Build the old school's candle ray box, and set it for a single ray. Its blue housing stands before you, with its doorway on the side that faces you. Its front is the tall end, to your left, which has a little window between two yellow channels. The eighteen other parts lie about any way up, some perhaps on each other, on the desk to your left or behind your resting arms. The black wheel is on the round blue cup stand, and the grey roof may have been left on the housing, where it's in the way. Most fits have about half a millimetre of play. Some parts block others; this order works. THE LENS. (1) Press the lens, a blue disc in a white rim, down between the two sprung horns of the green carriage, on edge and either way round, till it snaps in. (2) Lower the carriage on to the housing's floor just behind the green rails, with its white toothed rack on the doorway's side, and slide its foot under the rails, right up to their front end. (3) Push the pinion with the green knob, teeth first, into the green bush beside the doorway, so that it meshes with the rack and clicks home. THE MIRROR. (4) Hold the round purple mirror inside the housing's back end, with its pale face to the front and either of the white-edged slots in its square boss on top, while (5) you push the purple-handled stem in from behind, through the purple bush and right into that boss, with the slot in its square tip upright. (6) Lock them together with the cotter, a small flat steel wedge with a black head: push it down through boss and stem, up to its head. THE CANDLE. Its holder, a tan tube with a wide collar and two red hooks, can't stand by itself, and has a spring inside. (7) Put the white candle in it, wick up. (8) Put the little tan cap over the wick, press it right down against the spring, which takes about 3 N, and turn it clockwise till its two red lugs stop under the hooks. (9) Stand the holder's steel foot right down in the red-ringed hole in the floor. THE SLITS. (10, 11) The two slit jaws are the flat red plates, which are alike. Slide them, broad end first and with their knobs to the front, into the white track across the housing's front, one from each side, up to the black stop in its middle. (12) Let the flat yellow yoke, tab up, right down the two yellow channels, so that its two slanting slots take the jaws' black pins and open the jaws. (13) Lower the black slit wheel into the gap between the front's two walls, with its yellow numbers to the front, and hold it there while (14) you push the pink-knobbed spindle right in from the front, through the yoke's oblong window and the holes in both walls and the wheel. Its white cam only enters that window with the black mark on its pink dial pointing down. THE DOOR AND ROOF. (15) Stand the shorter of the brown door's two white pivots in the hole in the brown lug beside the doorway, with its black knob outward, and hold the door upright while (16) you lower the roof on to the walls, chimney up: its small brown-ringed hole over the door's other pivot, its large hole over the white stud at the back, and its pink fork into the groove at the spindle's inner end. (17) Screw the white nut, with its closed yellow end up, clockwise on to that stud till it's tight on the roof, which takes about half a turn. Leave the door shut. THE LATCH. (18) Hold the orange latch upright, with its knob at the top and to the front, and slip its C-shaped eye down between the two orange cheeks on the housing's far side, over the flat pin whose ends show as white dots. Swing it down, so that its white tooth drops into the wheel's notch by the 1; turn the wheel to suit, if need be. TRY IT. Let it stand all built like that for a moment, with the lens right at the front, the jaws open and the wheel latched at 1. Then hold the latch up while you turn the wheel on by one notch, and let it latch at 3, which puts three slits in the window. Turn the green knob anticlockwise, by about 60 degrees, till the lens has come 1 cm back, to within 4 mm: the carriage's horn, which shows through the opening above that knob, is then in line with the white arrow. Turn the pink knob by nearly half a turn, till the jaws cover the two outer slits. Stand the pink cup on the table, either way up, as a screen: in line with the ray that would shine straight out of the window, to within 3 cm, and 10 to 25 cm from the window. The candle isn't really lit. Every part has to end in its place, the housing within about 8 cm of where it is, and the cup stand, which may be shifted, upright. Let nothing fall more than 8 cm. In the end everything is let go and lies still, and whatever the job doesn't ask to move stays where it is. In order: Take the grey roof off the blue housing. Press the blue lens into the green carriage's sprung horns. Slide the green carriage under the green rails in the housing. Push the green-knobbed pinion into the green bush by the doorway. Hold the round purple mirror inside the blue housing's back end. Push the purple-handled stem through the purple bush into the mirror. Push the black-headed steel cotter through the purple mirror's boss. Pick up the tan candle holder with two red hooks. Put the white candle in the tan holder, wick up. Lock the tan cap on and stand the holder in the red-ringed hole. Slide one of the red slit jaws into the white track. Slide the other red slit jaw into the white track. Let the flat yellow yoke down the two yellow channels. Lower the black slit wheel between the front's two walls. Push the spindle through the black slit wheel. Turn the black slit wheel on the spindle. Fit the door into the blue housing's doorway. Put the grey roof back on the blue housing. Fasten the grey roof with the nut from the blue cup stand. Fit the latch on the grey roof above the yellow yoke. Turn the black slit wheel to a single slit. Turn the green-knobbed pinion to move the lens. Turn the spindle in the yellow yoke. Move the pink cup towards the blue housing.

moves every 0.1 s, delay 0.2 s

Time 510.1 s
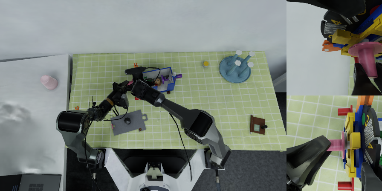C571 R482713339491588546598500519005 L467722345558523578508594467020

L501497502
L501497502
L500497502
L500497502
L500497501
L500497501
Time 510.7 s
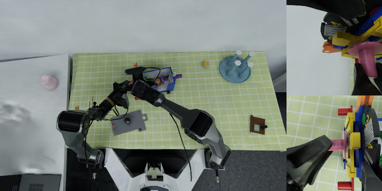C571 R482713339491588546598500519005 L468722346558522578507594468020

L499497501
L499498501
L499498501
L500498501
L499498501
L499498501
L500498501
R500500500500500500514 L500498501
R500500500500500500507 L499498501
L500498501
R505501500 L500498500
R504501500 L500498500
R503501500 L500498501
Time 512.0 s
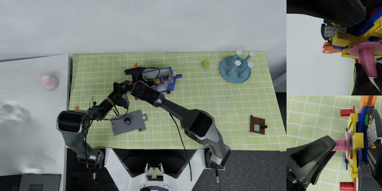C571 R481713339490588546598501520013 L468722346558522578507594468020

R503501500 L499498501
R503497498 L500498500
R503494496 L500498500
R504488492 L500498500
R505481489 L500498500
R506473485 L500498500
R507468484 L500498500
R509455480502497506500 L500498500
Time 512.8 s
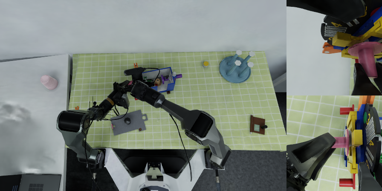C571 R482711337490588546598500520012 L468722346559522578507594468020

R513446476504493510500 L500498500
R519443475506491512500
R519444475508489513500
R514466484505493508500
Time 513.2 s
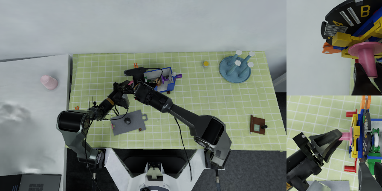C571 R482695330479585548596509525012 L468722346559522578507594468020

R510486493502497503500
R508501500
R507506501499500497500
R507505502500500497500
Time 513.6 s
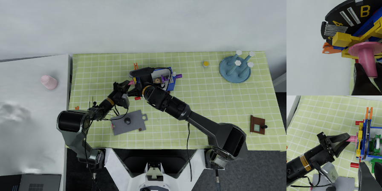C571 R484682324465578551592519534012 L468722346559522578507594468020

R508504503500501497500
R507503502
R505501502
R505500502
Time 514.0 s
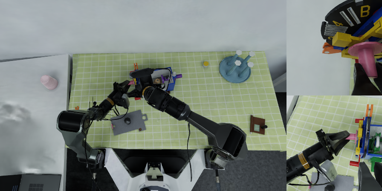C571 R485683324465579550592518534012 L468722346559522578507594468020

R504500502
R504501502
R502500502
R501500501
hold
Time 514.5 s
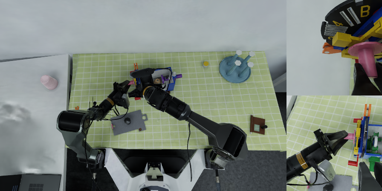C571 R485683324467579551593517534012 L468722346559522578507594468020

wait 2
L500498501495499498490
L499498501490499497490
L499500500485499497490
L498501502483499498490
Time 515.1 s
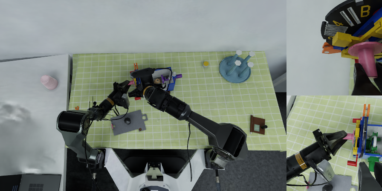C571 R486683324467580551593517534012 L468722345559523578508594466020

L497502505482499499490
L495502507482498499490
L495502507482498500490
L495501507483497500490
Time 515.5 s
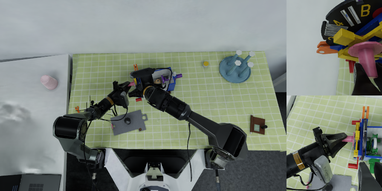C571 R486683324467580551593517534012 L469722344561532572512586451019

L495501507484497501490
L494502507485497502490
L493502508486496502490
L492502509487496503490
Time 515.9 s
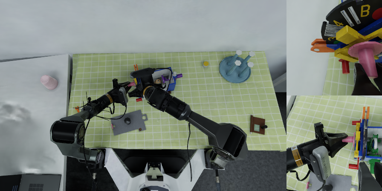C571 R486683324467580551593517534012 L469722343564541565515576437019

L490502510487495504490
L489502510488495504490
L488502511488494504490
L487502512489493505490
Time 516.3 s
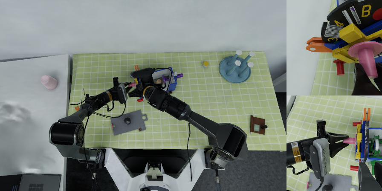C571 R486683324467580551593517534012 L471722342567548556516565426020

L487502513493493506490
L486503514498493507490
L486503514501493508490
L486503515502493508490
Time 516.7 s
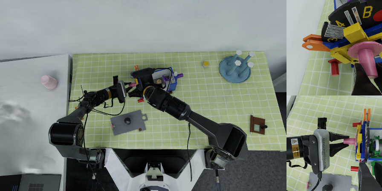C571 R486683324467580551593517534012 L471722342569553549517555418020

L486503515503493508490
L486503515503493508490
L486503514503493508490
L486503513502493508490
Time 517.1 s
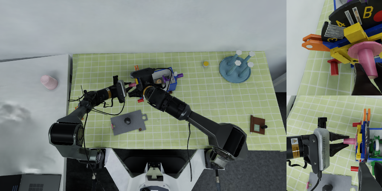C571 R486683324467580551593517534012 L471722342569553549517554418020

L486504512502493507490
L487504511501494506490
L487504509501494505490
L487504508500494504490
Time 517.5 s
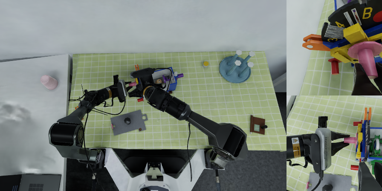C571 R486683324467580551593517534012 L471721343567554550516556419020

L488504507500495503490
L489504506499495503490
L490504505499496502490
L491504505499496501490
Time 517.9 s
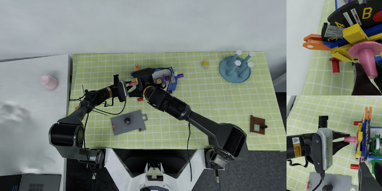C571 R486683324467580551593517534012 L471721343566555551515557419020

L492504504499497501490
L492504503499497501490
L492503503499497501490
L493503503
L495503502
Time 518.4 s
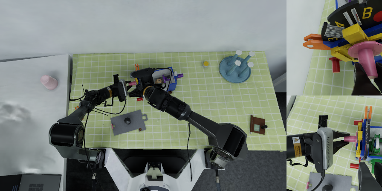C571 R486683324467580551593517534012 L470721344565555552515558420020

L497502501
hold
hold
hold
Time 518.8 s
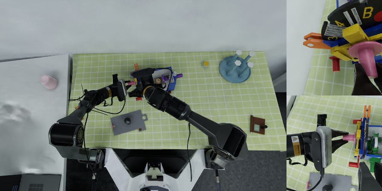C571 R486683324467580551593517534012 L469722344564555553516558420020

hold
L500500500
L501499500
L501499500500499500514
L501499499500500500510
L503499498500501499505
L509506491499504500500
L510507490499505500500
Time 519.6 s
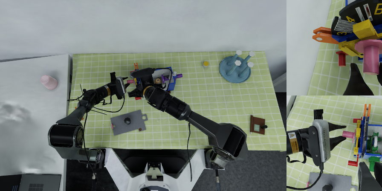C571 R486683324467580551593517534012 L467720347561555557520559422030

L510507490499505500500
L510507490505505502500
L509506490511505503500
L508506491515504505500
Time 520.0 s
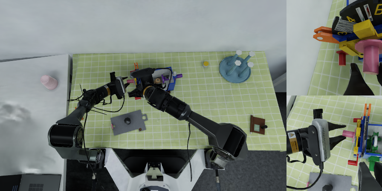C571 R486683324467580551593517534012 L467720347561554558520560423030

L508505491517504505500
L508505491518504505500
L508505492519504505500
L508506492521504505500
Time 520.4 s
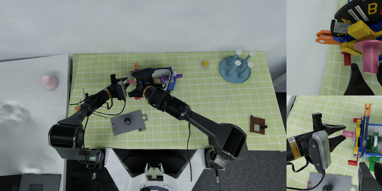C571 R486683324467580551593517534012 L467720347559546566516574434030

L508507492522504506500
L508506492523504506500
L508505493524503506500
L508504493516503504500
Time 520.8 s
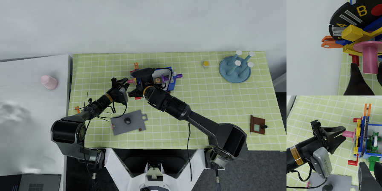C571 R486683324467580551593517534012 L467720347558532575511588454030

L508503493508503502500
L507503493503503500500
L507503493501503499500
L508502493500503499500
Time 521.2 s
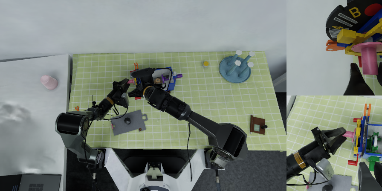C571 R486683324467580551593517534012 L467721346557522579506595469030

L508503493500503499500
L507503494500503499500
L504505495
L502505496
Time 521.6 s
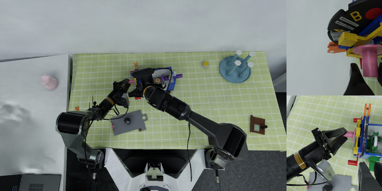C571 R486683324467580551593517534012 L468720346558520579507595470030

L502503497
L502502498
L501502499
hold
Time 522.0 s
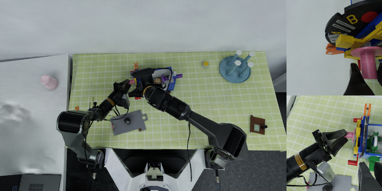C571 R486683324467580551593517534012 L469721345559520578507595470030

hold
hold
hold
L498501501500499501500
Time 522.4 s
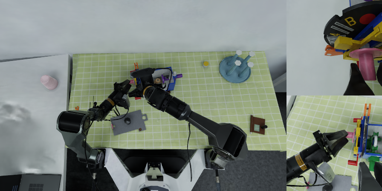C571 R486683324467580551593517534012 L469721345559521578506595470030

L498502503
L498503504501498501500
L497503505501497501500
L498500504501497501500
L499498503
L499498502
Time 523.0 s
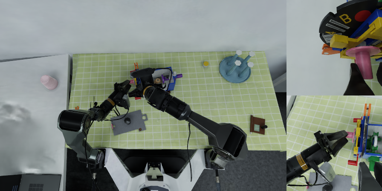C571 R486683324467580551593517534012 L469723345558522578505595470030

L499498502
L499498502
L499498502
L500498501
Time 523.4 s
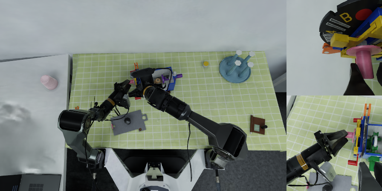C571 R486683324467580551593517534012 L469722346557522579505595470030

hold
hold
hold
hold
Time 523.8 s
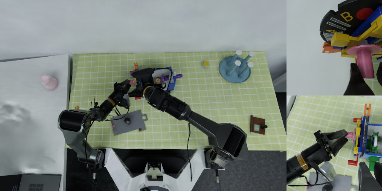C571 R486683324467580551593517534012 L469722346557522579505595470030

L500498501
L499498501
L499498501500500500479
L499499501500500500479
L499499501500500500490
L500499501500500500490
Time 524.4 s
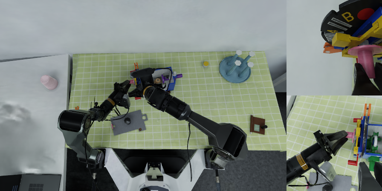C571 R486683324467580551593517534012 L469722346557521579505595470019

L500499501500500500490
hold
hold
hold
hold
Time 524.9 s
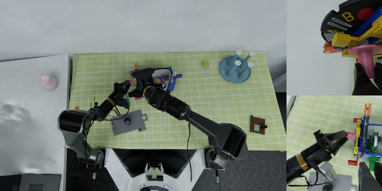C571 R486683324467580551593517534012 L469722346557522579505595470019

L500500501496500498490
L500500501491500498490
L500500500487500497490
L500500500486500497490
L500500500486500496490
L500500500486500496490
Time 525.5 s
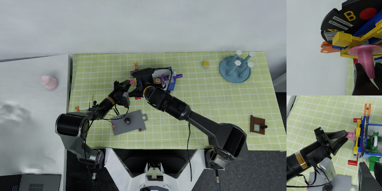C571 R486683324467580551593517534012 L469722346557528577507592461019

L500500500486500497490
L500500500487500497490
L500500500487500497490
L500501500488500497490
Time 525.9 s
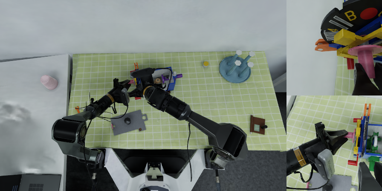C571 R486683324467580551593517534012 L469722346558539572509584447019

L500501500489500497490
L500500500489500497490
L500500500489500498490
L500500500489500498490
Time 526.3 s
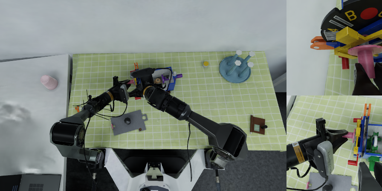C571 R486683324467580551593517534012 L469722346559546566511576436019

L500501500490500498490
L500501500490500497490
L500501500490500497490
L500501499489500497490
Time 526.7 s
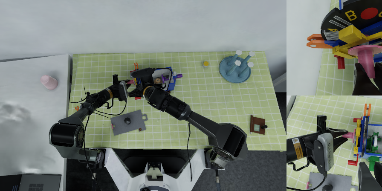C571 R486683324467580551593517534012 L469722346560552560512568428019

L500500500489500497490
L501501500489499497490
L502501500492500498490
L504501500496500498490
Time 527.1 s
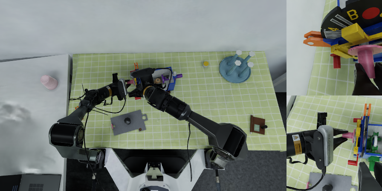C571 R486683324467580551593517534012 L468722346561558554514560421019

L504501500
L505501500
L504501501
L504501501
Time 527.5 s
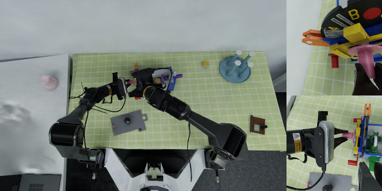C571 R486683324467580551593517534012 L469722346561560552514556418019

L504500501
L504500501
L504500501
L503500501
L503500501
L503500500
L503500500
L502500500
L502500499
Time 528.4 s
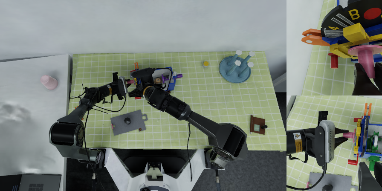C571 R486683324467580551593517534012 L469722346561560552515555418019

L502500499
L502500499
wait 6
L503499499
L504499499
L505499499
L506499499
L505499499
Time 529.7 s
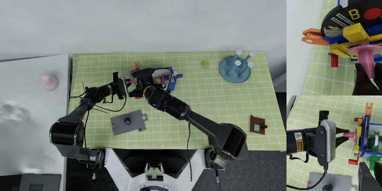C571 R486683324467580551593517534012 L469722347561560552516556418019

L504499499
L504499498
L503499498
L503499498
